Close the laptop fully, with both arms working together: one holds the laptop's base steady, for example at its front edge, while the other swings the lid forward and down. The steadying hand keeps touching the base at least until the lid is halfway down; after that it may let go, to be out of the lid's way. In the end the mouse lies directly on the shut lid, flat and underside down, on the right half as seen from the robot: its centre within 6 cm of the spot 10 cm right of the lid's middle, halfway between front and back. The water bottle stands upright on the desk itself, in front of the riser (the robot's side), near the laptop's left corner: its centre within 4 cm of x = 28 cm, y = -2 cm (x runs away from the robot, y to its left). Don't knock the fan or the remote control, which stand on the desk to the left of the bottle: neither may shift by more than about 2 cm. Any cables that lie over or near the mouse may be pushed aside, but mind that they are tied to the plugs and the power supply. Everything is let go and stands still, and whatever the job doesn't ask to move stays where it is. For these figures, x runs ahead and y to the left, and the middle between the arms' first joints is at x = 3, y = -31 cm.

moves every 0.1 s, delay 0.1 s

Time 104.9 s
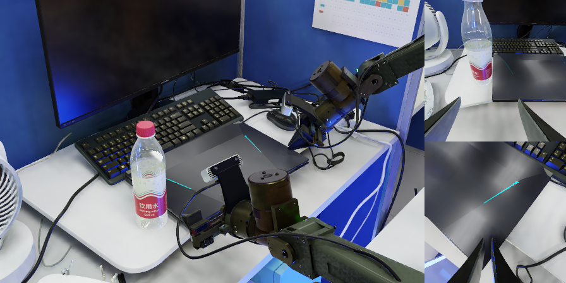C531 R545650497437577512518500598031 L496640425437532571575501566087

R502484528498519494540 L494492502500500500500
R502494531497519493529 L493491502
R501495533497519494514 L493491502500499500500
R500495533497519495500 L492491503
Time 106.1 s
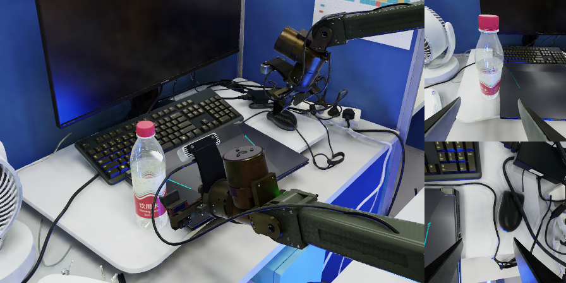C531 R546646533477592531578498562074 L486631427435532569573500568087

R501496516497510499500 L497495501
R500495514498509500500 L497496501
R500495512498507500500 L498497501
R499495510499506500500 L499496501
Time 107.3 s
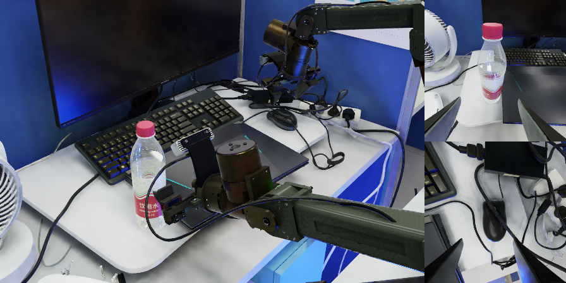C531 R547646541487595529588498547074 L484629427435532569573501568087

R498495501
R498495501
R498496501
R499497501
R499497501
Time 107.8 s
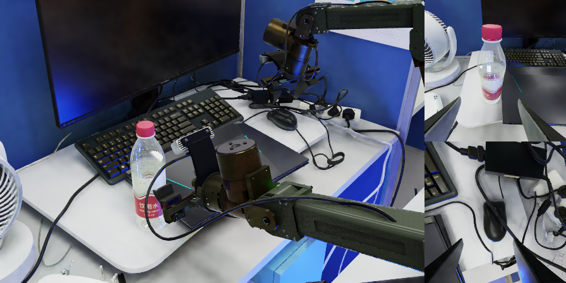C531 R547646542486594530588498547074 L484629427435531569573501568087

R499498501
hold
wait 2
R504505500500499500460 L497502503
R507510500500498500460 L494502506500499499500
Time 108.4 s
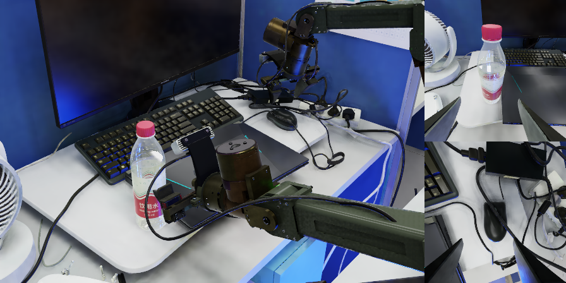C531 R547646542486594530588498547060 L484630427435532569573501568087

R508514500500498500475 L491501509
R506515500500498501494 L488499510
R503513500 L487500511
R500512500 L487500511
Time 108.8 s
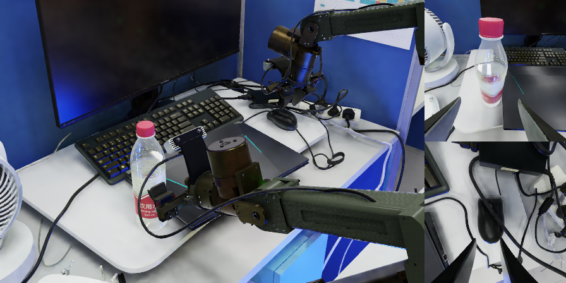C531 R550651541486594530588498548035 L481632431436534569573501568087

R499512500 L488499511
R499512499 L488498511
R498508502499498501513 L489498511
R497505505499499501513 L489499511
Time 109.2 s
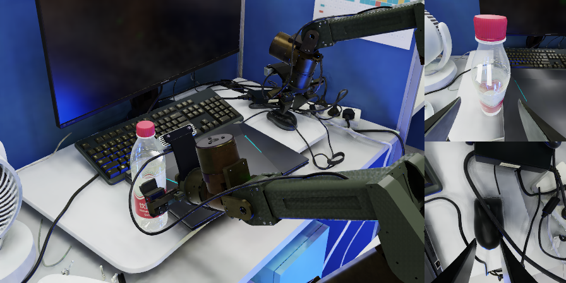C531 R550655542485594530587498549040 L476633435436534569573501568087

R496507506499499500520 L489499510
R496510506499499500514 L489498510
R496513506499499500521 L491498508
R496516507499499500515 L493498506
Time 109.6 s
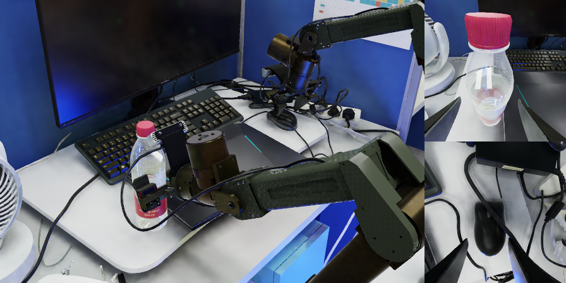C531 R549657544484594530587499549066 L473633439435533569573501568087

R497517505499499500508 L494498505
R499516502 L494497505
R499516500 L494497505
R499517500 L494497505
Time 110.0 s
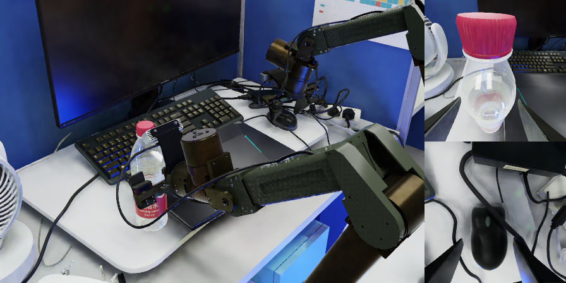C531 R548661545484594530587499549074 L471633441435533569573501568087

R500513500 L497498503
R500508499 L498498500
R500505499499500500460 L499498500501499501460
R500505500499500500460 L499498500501499501460
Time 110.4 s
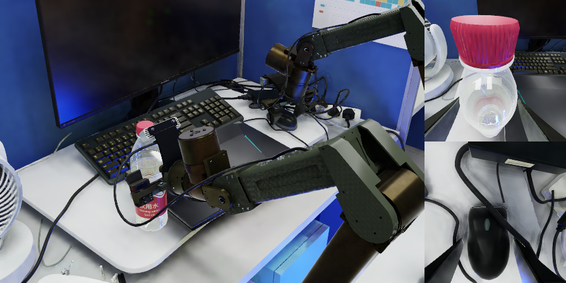C531 R548663545484594530587499549058 L470633442435533569573501568066

R500505500499500499460 L499498499501499501460
R500504500499499499460 L499499499501499500460
R500504500499499500460 L499499499501500500460
R500504499499500500460 L500499499501500500460
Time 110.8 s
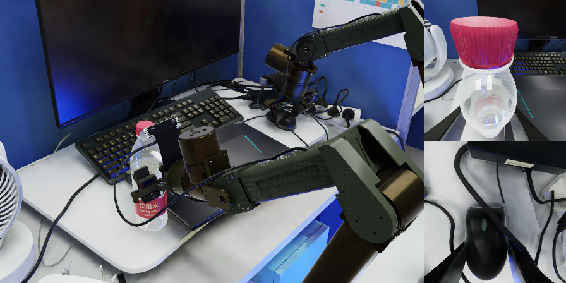C531 R548663545484594530587499549056 L470633442435533569573501568057

R500504499 L500499500501500500460
R503497495500496500490 L499496499
R506491491499492500490 L499493498
R513485482499486499490 L499490497
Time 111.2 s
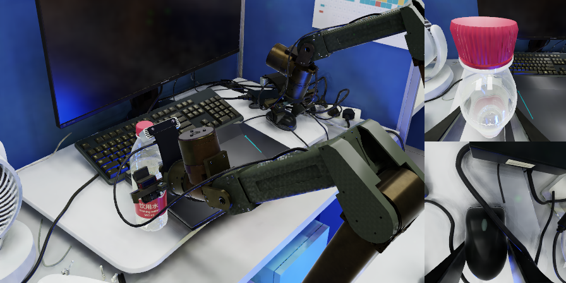C531 R549663544483594529585499553056 L470633442435533569573500569057

R517480477500483499490 L498486497
R515474481501486500490 L499483496
R509473487501490500490 L499481496502500503490
R506476490500492500490 L499479498503500504490
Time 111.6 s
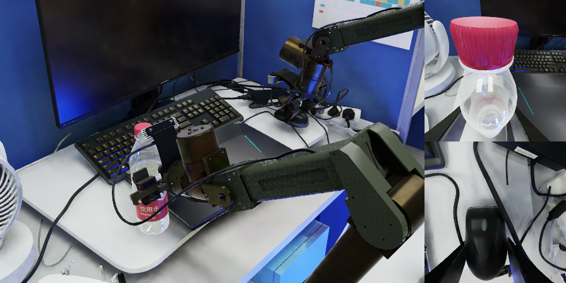C531 R554655537479594525575499566056 L470633439436537567572500569057

R504482493500495500490 L498479501503501504490
R503483496500496500490 L498477501504501505490
R502483497 L498476501504501505490
R501484497 L498476502505501506490
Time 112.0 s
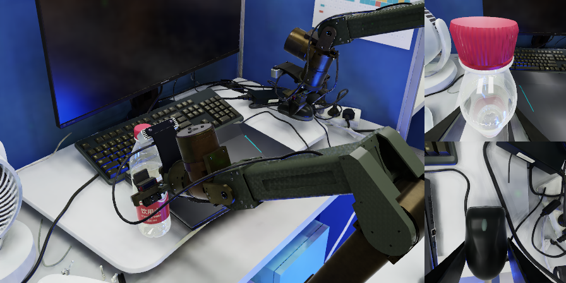C531 R556650536478595524572499570056 L471632438436538566572500570057

R501486497500498501490 L498477502504501505490
R501487497 L498477502504501505490
R501487497 L498478502504502505490
R500490498 L498476501505502506490
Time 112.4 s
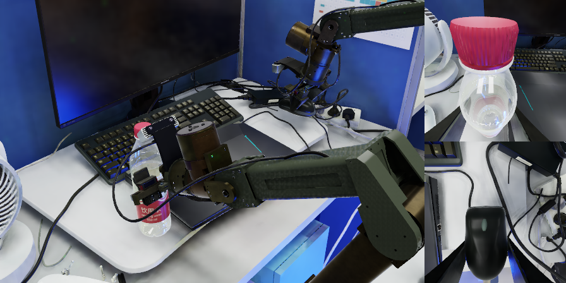C531 R556647535478595523571499571056 L471631437436539566572500570057

R500493498 L498474501505501506490
R500495498 L498476502505501506490
R500495498 L498479503504501505490
R499495499 L497479504504501505490
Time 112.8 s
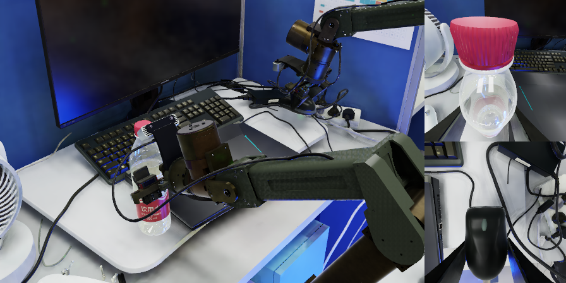C531 R556646535478595523571499571056 L471630436436538566572499570057

R499495499 L497479504504501505490
R499496499 L497478504505501506490
R500497499 L497480504505501506490
L498483504504501505490
